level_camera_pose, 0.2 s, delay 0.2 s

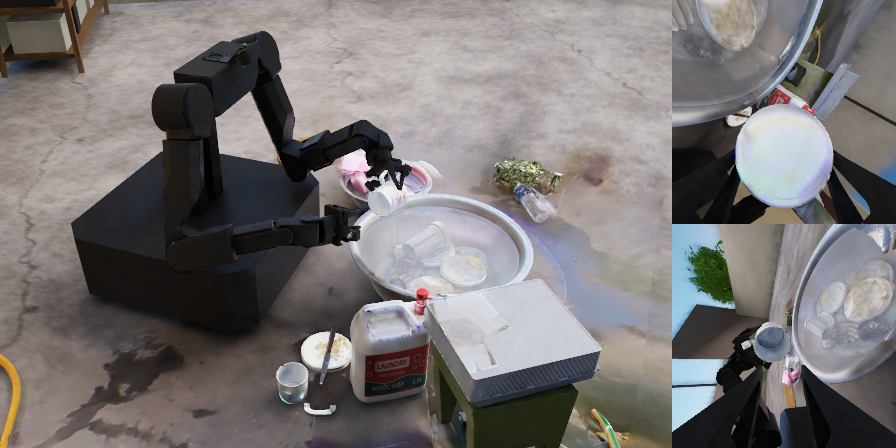R 58 989 1469, 77 18 61, -2 97 -26, 44. L 158 991 1607, 20 53 -82, 55 -76 -36, 82. Camera 1331, 0 56 83, 100 0 0
R514747617577518561498597474044 L539748652520553418555424464082

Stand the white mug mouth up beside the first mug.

L536745645520545413556422472041
